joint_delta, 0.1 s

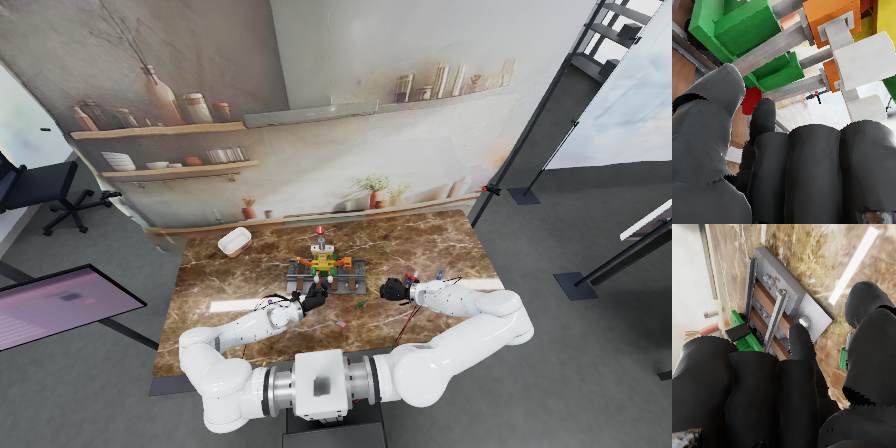R joints 25 -20 -76 -99 -85 16 -37, 400 -301 120, 33 2 -94, -38 -91 -16, 38, tips 1 -116 211, 11 -169 196, -24 -127 100, -12 -128 91, 9 -120 81. L joints 46 -49 4 -88 151 21 -1, 456 12 95, 95 -13 -29, -10 -99 11, 19, tips -20 129 201, -11 150 191, -28 125 101, -16 123 93, 2 118 87. Camera -116 -40 1262, 62 -4 -79, -9 -100 -2

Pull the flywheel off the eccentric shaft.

R435504530574518540451502t500500500i500500500 L500500500500500500500503t501500500i500499500
